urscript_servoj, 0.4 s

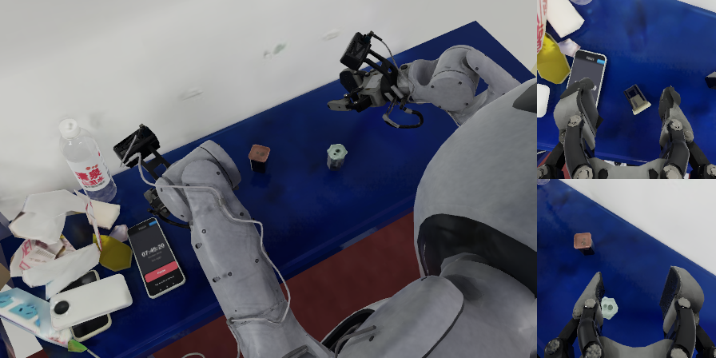R joints -95 -72 89 -125 -70 -10 53, 441 -197 174, 79 31 -53, 38 -93 2, 69. L joints 69 -83 -79 -104 79 15 -78, 501 194 141, 58 -7 -81, 1 -100 10, 69. Camera 39 379 868, 41 -38 -83, -68 -73 0
servoj([-1.6507, -1.2538, 1.5583, -2.1822, -1.2208, -0.1763, 0.9172]) # right
rq_move(108) # right
servoj([1.2065, -1.4570, -1.3706, -1.8149, 1.3818, 0.2679, -1.3693]) # left
rq_move(109) # left

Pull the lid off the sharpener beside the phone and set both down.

servoj([-1.6616, -1.1937, 1.5702, -2.1133, -1.1212, -0.3355, 0.8349]) # right
rq_move(110) # right
servoj([1.0627, -1.3552, -1.1903, -1.6775, 1.2421, 0.5801, -1.5289]) # left
rq_move(111) # left
